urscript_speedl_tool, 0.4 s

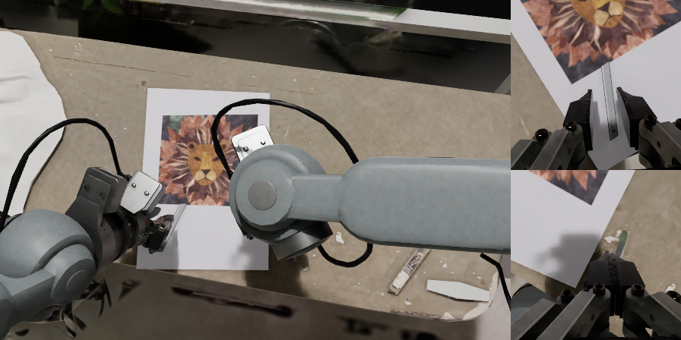R -36 813 142, -4 100 7, 90 0 43, 4. L -202 822 150, 16 94 29, 88 -1 -47, 21. Camera 872, -7 96 26, 100 8 0

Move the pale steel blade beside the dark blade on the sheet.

speedl(in_tool([-0.041, 0.019, 0.017, -0.06, 0.23, 0.27]), a=5) # right
rq_move(189) # right
speedl(in_tool([-0.048, -0.114, -0.077, -0.06, 0.39, 0.09]), a=5) # left
rq_move(199) # left
